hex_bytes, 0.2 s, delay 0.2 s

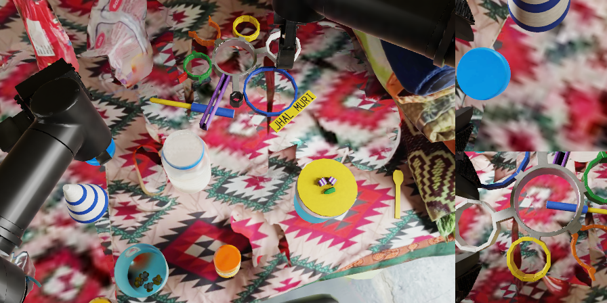R 105 672 465, 1 100 -1, 5 1 100, 67. L -292 829 330, -1 100 -1, -62 0 79, 82. Camera 865, 0 94 35, 100 0 0

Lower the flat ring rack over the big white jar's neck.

85D7FC8027F28027A3B1D800800800800800800000
